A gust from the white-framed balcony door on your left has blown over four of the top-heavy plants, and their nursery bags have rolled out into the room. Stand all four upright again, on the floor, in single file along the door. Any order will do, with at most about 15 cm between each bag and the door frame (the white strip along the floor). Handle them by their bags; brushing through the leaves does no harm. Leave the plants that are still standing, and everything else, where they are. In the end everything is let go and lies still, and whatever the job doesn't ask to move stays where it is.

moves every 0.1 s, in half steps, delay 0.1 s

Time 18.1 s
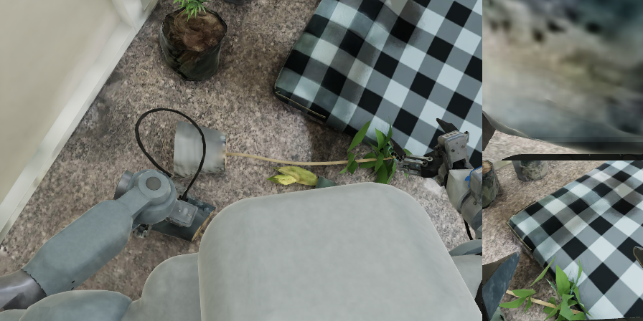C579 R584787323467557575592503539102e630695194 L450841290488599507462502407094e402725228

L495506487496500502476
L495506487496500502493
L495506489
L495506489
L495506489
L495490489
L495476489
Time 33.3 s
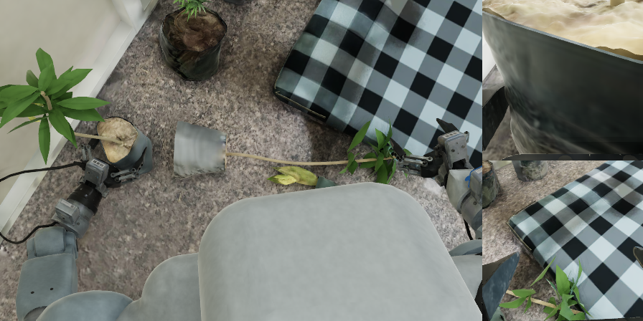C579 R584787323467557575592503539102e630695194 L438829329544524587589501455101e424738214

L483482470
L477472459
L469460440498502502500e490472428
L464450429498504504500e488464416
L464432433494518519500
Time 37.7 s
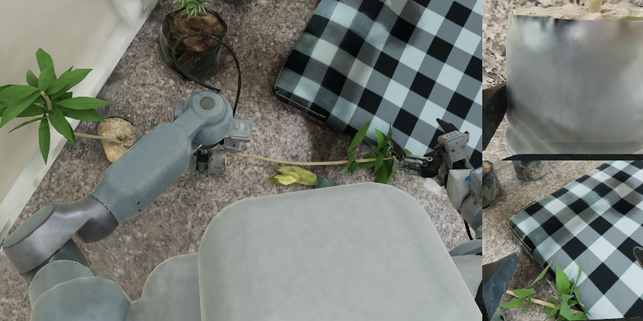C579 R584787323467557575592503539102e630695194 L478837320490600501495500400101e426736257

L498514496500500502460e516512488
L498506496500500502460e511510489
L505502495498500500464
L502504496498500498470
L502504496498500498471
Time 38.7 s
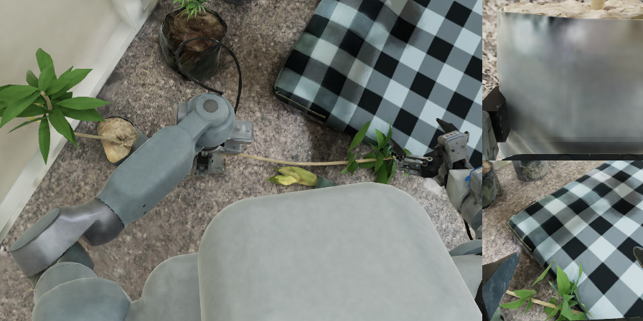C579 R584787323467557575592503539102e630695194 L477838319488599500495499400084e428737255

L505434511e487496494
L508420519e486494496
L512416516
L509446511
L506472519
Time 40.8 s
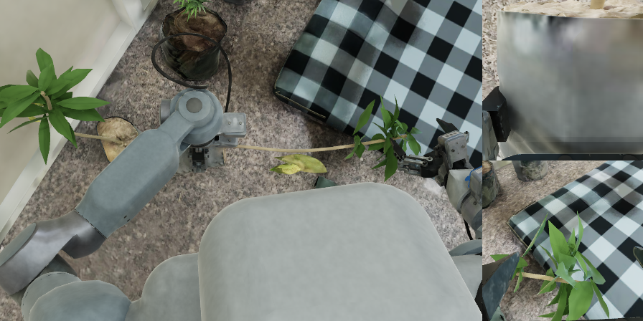C579 R584787323467557575592503539102e630695194 L477822318499600507508507401083e423736241

L492496445521456462490e517512307
L482494429523458460490e535496285
L479492425523458458490
L461488423523458460490
L448488425525458461490e561434320
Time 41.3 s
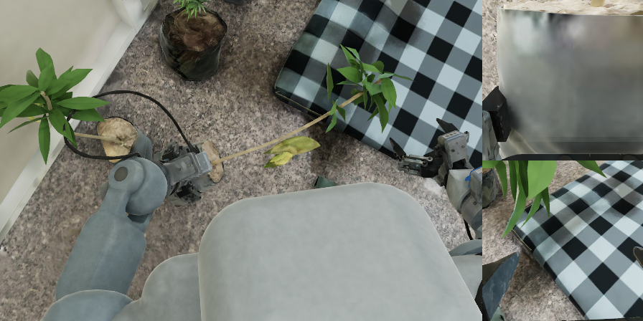C579 R584787323467557575592503539102e630695194 L473820304528590533548517414083e429734197

L425488435527458463490e562428348
L409490439527458463490
L382496458526460465490
L371502469526462467490
L364504490528462469490
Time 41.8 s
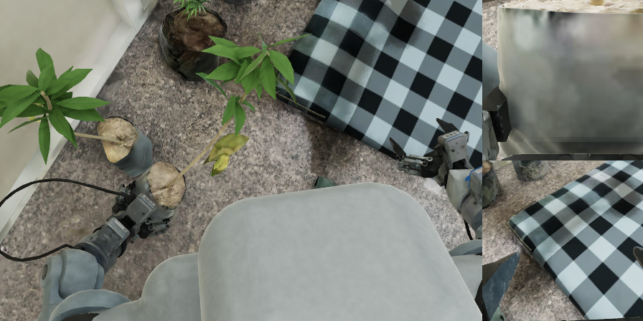C579 R584787323467557575592503539102e630695194 L455817294539568562576514437083e439722171

L363506502528464471490
L373514517527466475490
L380516528529466477490
L406522527527468479490
L425530521524468483490e505544559
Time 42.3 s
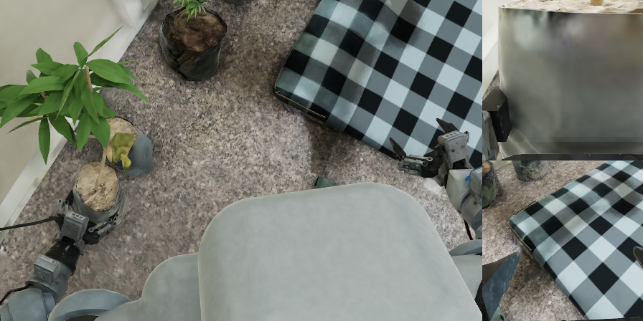C579 R584787323467557575592503539102e630695194 L422819299528538588595505468083e441728178

L458534511518476488490
L481534506513484491490
L494528503509492495490
L496524504
L492514497
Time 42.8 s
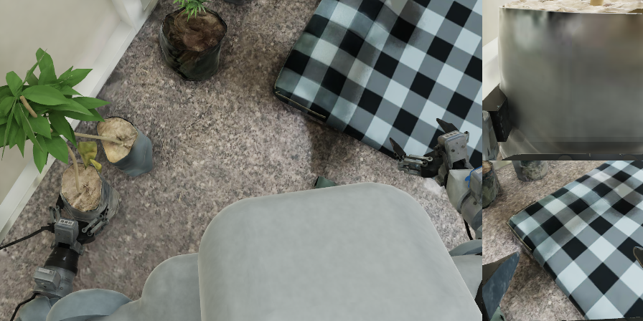C579 R584787323467557575592503539102e630695194 L417827300519529594598500480083e443736188

L493508489
L494506485
L492510483
L493508487498500500519
L495506491498498500519
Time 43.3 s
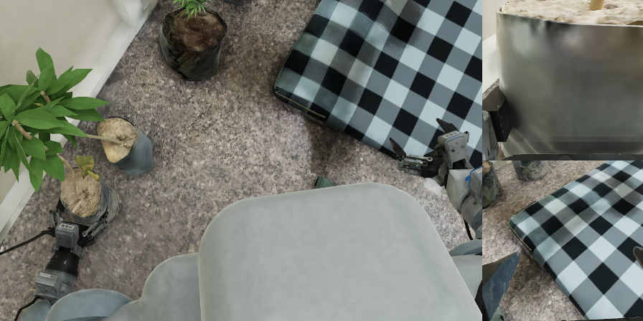C579 R584787323467557575592503539102e630695194 L417829298518527594598501481085e442737191

L497502494500498500516
L499504492
L501506490
L501506490
L501506490
L501508490
L503508490
L503506492
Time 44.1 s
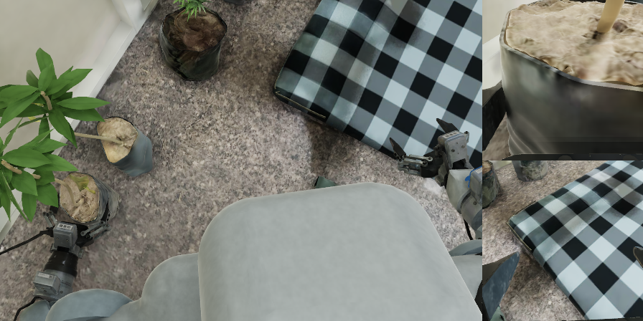C579 R584787323467557575592503539102e630695194 L416829298518526595598501482101e442736190

L503506492
L503506492
L501506492
L501506492
L503506492
L503506492
L503506492
L501506492
L501506492
L501506494
L503506494
L503504494
L503504494
L503504494
R498502498496504504500 L499492476
R496504496489506505500 L495482457
R493506493479514512500 L488470432
R489508491470520517500 L483458421
R483508490463526524500 L482448417
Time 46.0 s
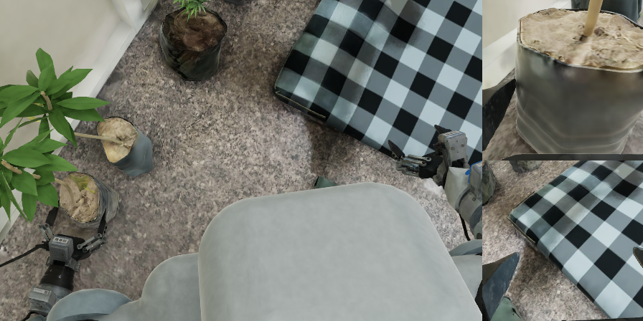C579 R583790321469565569594514530102e629696194 L415824289517526595598500482101e443732183

R481508488461530528500 L485440420
R481508490462530530500 L491442439e521458444
R483510490464532530500e494528515 L493450457e525468459
R485510490464536530500e498524518 L494470481
R482514484464534530500 L497490492
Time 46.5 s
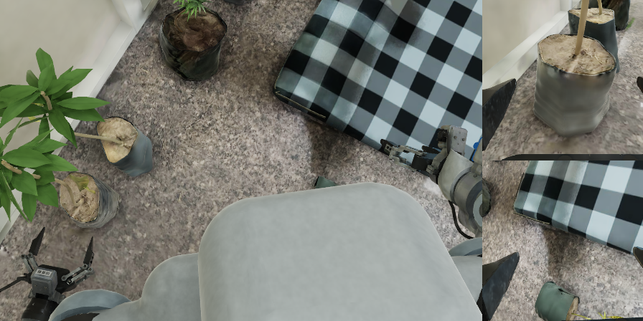C579 R578795315466580550588545487102e625704194 L411810275517527595598501482101e446723170

R482514484468536532500
R486516486470538533500e489520505 L500502496
R486520482470542531500e505504509 L501502494
R485526476469542527500 L501502494e514506502
R477526473468544529500 L500502496e516506504
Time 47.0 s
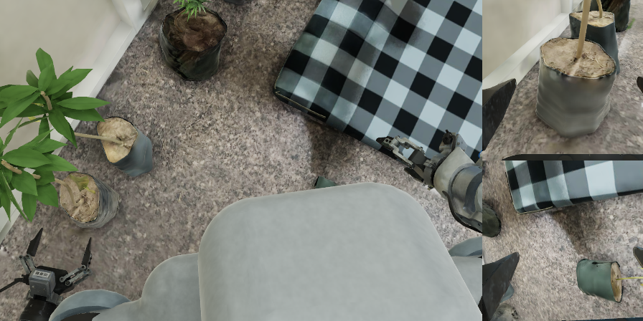C579 R574799310459581541563558449102e621709195 L412810275518527595598501481101e446722169

R475524477470546529500e494504497
R475524475471546525500e496500496
R474530463467544520500
R466530464467548520500
R465526470468548518500
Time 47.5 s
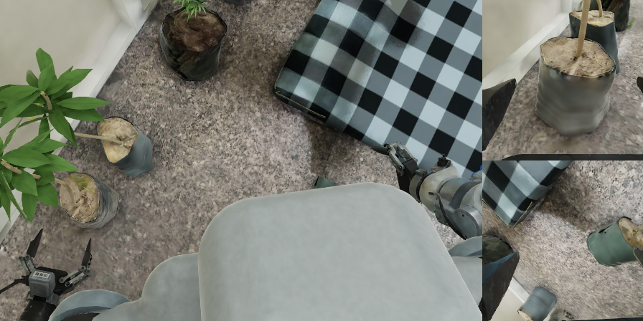C579 R567805303456582536521548415102e614712192 L412810274518527595598501482101e448723170

R461524469464548514500
R459522471464546512500
R455518475467542510500
R459518473465538508500
R466512482469528504500e493524523
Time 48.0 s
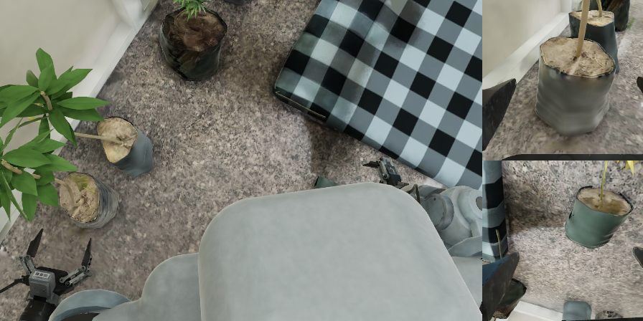C579 R558813293461589523474514404102e600721189 L412810274518527595598501482101e448723170

R473510487475520503500e513518530 Le510506503
R483508490484510502500 Le510506503
R487506492490506501500
R494502497
R496500500e509500505
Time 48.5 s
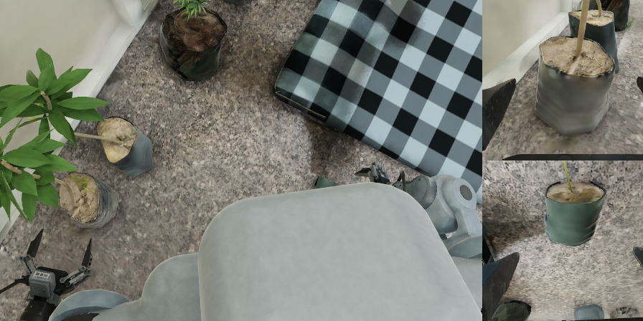C579 R554815290462591515464501407102e599724193 L412810274518527595598501481101e449724170

Re511498505
hold
hold
hold
R498528500
R496554500
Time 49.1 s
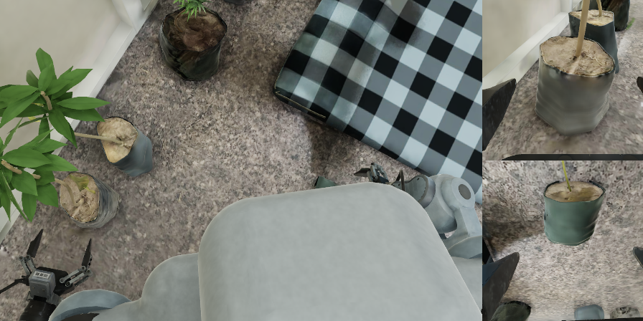C579 R554816291462591515464501407102e600725194 L412810274518527595598501482101e449724170

R492572499498498502500
R488576503e501520528
R490566503e505518527
R484560500
R479558506
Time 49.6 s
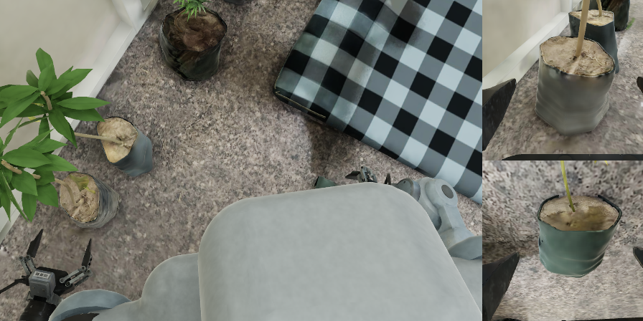C579 R552832291462591515465500406102e599729199 L412810274518527595598501482101e449724170

R479546506
R485534504e504512521
R490524503e514506520
R494520501
R496512502500500500460
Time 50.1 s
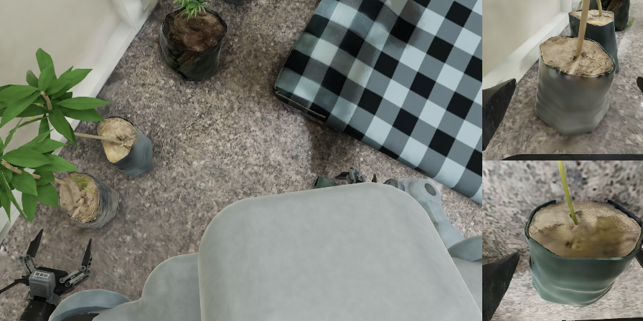C579 R548840292462591514465500406102e598732203 L412810274518527595598501482101e449724170

R500504502500500500460
R498500502500500500460
R498500500500500500463
R498500502500500500473
R498500500500500500476
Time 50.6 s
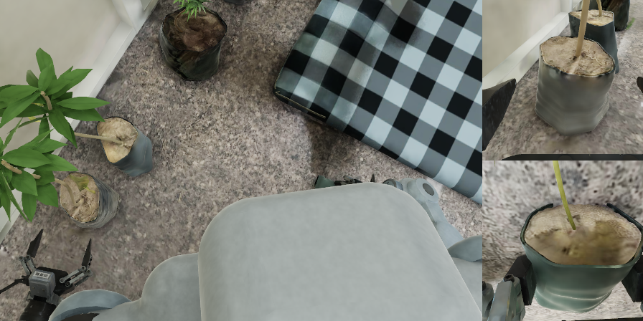C579 R548841293462591514465500406061e599732204 L412810274518527595598501482101e449724170

R498500500500500500477
R500502500500500500477
hold
R498486500
R498470500
R498450502
R499438506e527482491
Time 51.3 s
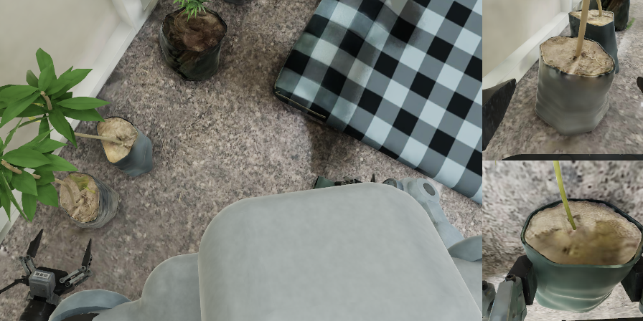C579 R548838292462591514465499406060e599731203 L412810274518527595598501482101e449724170

R499428506e529480489
R496422504
R494450503
R497478506
R500496500
